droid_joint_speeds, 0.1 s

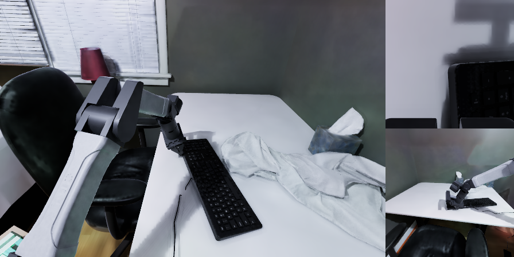R joints 5 144 113 -32 2 -33, 552 16 14, 45 0 -89, 54 -79 28, 0. Camera -14 -252 507, 80 31 -51, 37 -93 3

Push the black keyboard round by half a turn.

[0.00, -0.02, -0.05, 0.03, 0.00, 0.00, 1.00]
